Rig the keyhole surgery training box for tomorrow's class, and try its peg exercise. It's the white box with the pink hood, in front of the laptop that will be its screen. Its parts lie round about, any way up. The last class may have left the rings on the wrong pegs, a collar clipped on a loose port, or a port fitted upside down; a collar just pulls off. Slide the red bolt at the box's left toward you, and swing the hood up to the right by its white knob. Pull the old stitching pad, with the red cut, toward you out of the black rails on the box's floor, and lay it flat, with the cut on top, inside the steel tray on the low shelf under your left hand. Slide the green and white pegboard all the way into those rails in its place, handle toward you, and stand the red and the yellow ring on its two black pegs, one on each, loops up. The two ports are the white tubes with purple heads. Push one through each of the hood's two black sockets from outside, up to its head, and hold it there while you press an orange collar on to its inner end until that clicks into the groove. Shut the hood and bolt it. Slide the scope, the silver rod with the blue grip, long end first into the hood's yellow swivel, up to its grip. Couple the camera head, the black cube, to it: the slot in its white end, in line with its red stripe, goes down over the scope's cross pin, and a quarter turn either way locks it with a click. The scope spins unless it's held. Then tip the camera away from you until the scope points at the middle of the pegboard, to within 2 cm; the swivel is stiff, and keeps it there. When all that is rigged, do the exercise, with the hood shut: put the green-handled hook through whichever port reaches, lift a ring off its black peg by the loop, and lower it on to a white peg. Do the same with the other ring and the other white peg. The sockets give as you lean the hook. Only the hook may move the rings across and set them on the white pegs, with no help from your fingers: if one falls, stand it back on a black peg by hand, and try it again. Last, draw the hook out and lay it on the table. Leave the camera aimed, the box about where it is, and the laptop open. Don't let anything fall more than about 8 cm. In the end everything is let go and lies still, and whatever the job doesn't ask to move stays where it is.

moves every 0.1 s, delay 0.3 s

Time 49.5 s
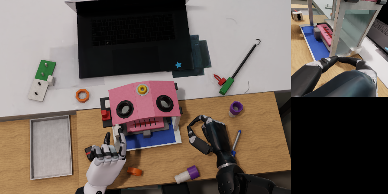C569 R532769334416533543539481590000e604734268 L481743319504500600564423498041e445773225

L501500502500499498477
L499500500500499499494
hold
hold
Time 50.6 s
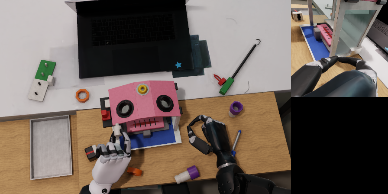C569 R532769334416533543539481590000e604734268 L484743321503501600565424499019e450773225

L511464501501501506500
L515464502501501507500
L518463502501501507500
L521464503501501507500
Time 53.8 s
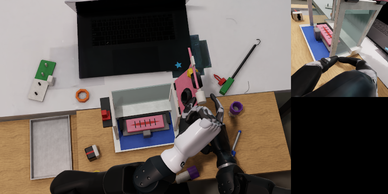C569 R532769334416533543539481590000e604734268 L533703328501510599593464502031e456744283

hold
hold
hold
R504487505498502493529 L497492493
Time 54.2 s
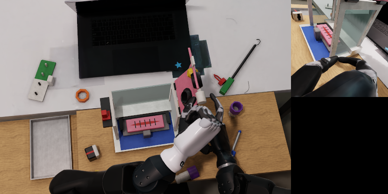C569 R532769334416533543539481590000e604734268 L533703328502510599593465502031e456743283

R508475509495505486529 L494483487
R510463515496505485518 L489492485495500500500
R511460520498504485505 L485506486490501500500e485489509
R515472525498505485500 L485521490485501501500e479489509
R517480531499504483500 L485528495484501503500
R518489533499504482500 L486529496483501502500
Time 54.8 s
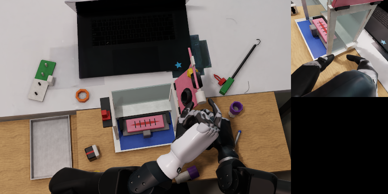C569 R535764336427552543542484590024e605726273 L530702323503516599594465503031e455742284

R518495532499504482500 L485532497482501502500e480498501
R517500531498504483500 L484533499482501502500e477495502
R514503530497504483500 L483532500483501503500
R514505529497505483500e463470525 L484531500482500503500
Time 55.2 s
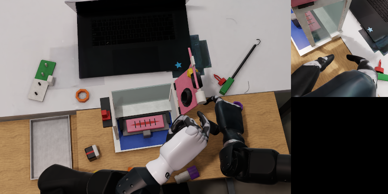C569 R544762345444571543544481588024e601706287 L526713320505540591595469508031e449740286

R512505529497504483500 L483532502481500502500
R511505529496503483500 L483532505481500502500e477496499
R512506529496504483500 L482533508482499502500e476493500
R513507529496504483500 L481532511482500503500
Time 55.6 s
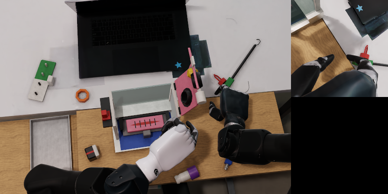C569 R553767355466585541546477586024e590696296 L521726319506563578597476511031e441739286

R511507528496504483500 L483531512482501503500
R504502518499502489500 L482530515483500503500
R495496510502499496500 L482530515482500504500
R497497503e488495502 L482531515482500504500
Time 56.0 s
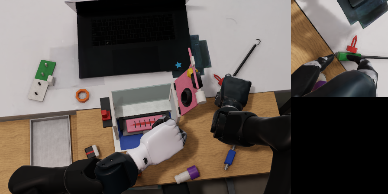C569 R560772364490593535547474584024e575692302 L515740320506582557597483514031e432738285

R501498501e490494502 L482530516483500503500e486483506
R499496503 L483528514484500503500e487480508
R497497503 L483525514487500504500
R499499501 L488520511489500503500
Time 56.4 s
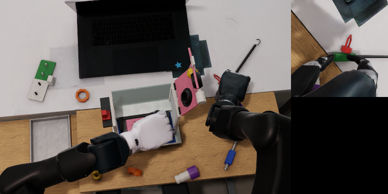C569 R561773367496594534546472584024e567691304 L510752324504594533598490515031e427735285

L493511506494499502500e497485507
L496509504497500501500e496485507
L495510504497501502500
L495512505496500502500
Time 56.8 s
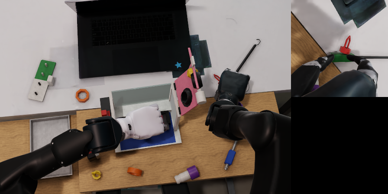C569 R560772367496594535546471584024e566691304 L505761327502599515599496515031e424730287

L497510503497500501500
L498508502498500501500e499488505
L500508500497500501500e499485507
L497508503
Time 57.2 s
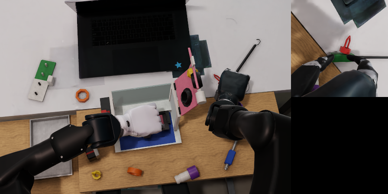C569 R560772367496594535546471584024e565690304 L503765329500599511599498515031e423726289

L496507505498499501500
L497505502
L499503501e499491504
Le500491504
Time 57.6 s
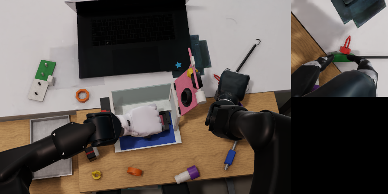C569 R560772367496594535546471584024e565690304 L503768329500600507599499515031e423723291

L498500502
L499499502
hold
hold
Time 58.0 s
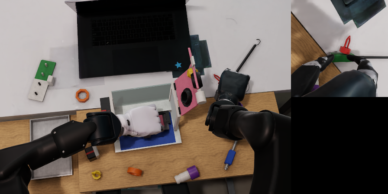C569 R560772367496594535546471584024e565690304 L503769329500600505599499514031e423721291

hold
hold
R495504512 L499506500
R491507520 L498510500
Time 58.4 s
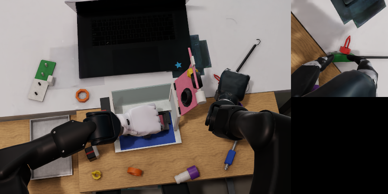C569 R560772367496594535546471584024e565691304 L503769329500600506599499515031e423721292

R488508521 L498512499
R492509511 L498510498e500494503
R497513505 L500509497e501491504
R501515503 L499508500
R502516501 L498506502
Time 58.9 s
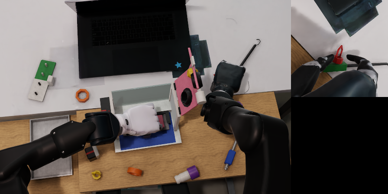C569 R558773375496593536546470583024e561695304 L502771330500600506599499516031e423721291

R502515500 L499506500
R501512500 L500505499e502494503
R501511499 L500503499e502491504
R502510499
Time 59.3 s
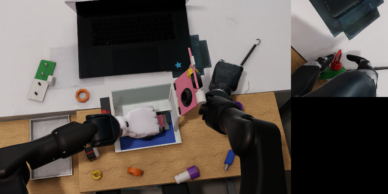C569 R558776377496593536546470583024e559700303 L502774329500600505599499516031e423720292

R503511499e505513497
R503510499e506512497
R504509497498501500474 L500500500500500500466
R504506497498501499474 L500500500500500500466e501494503
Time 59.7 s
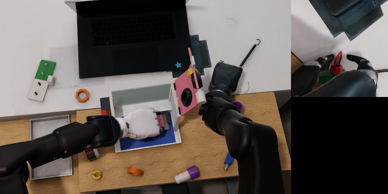C569 R558779378496593536545469584024e558703303 L502775329500600505599500515031e424718293

R503503498 L500500500500500500483e501494503
R503502499 L500500500500501501483
R503502499 L500500500500500500483
R503502498
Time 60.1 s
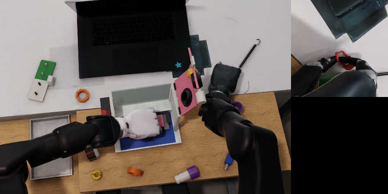C569 R557781378496593535545470584000e559706302 L502775329500600505599499515022e424717293

R502502498
hold
hold
hold
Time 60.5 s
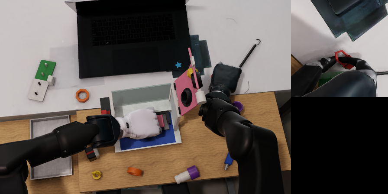C569 R558781378496594535545470584000e559706302 L502775329500600506599500515022e424717293

hold
R501495501 L500500494
R503490501 L500499487
R503485501 L502499478
R502480503 L504499473
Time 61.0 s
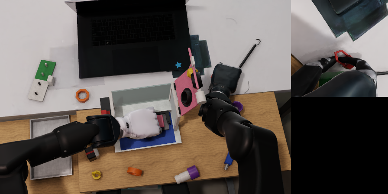C569 R558782377496594535545471584000e559705302 L502775329500600506599500515022e424717293

R501472504501500501500 L499491467
R502468504501499501500 L492482464
R507471508501493503500 L483478470500499500490
R510479510500489506500 L477478478500497500490
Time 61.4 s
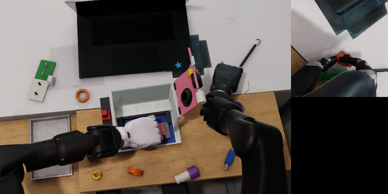C569 R558778376496594533545472585000e561701303 L503774321499600505599500516022e421717292

R515487507499490506500 L477482484500496500490
R507489495499489506500 L477482485500491501490
R496489484499485507500 L475481483500485501490
R496490487499490505500e529489494 L484486486500490500490
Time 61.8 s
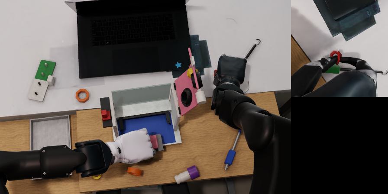C569 R559770378487594531536475590000e567692303 L496767310498600505598501518022e412714289

R498489487499491505500e531492492 L483488486500490500490e487512486
R494491481498488509500 L477484487501485501490e486524480
R498495485497491506500 L485489488500490499490
R499495485498490505500 L482493492500490497490
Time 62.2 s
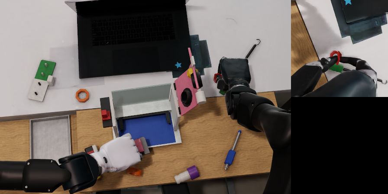C569 R556767374475593526520479596000e576688302 L487760305495600505594503535022e405712285

R492493480498485507500e527498489 L471493497501484499490
R497495485498491505500e523500490 L478496497500488499490e494536473
R501495486498492506500 L481503501499489497490
R496497478497486507500 L475506509500485498490
